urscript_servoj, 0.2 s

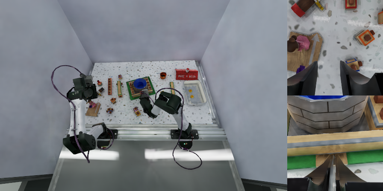R joints 58 121 41 63 46 9, 328 4 26, 96 18 -19, 19 -98 3, 2. L joints 14 55 59 -55 3 5, 236 357 200, 64 11 -76, 15 -99 -2, 28. Camera -208 -47 932, 51 5 -86, 1 -100 -5
servoj([1.0200, 2.1035, 0.7151, 1.1058, 0.8088, 0.1586]) # right
rq_move(248) # right
servoj([0.2389, 0.9673, 1.0373, -0.9528, 0.0480, 0.0888]) # left
rq_move(172) # left

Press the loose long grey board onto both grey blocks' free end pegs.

servoj([1.0215, 2.0959, 0.7260, 1.1167, 0.8173, 0.1679]) # right
rq_move(170) # left
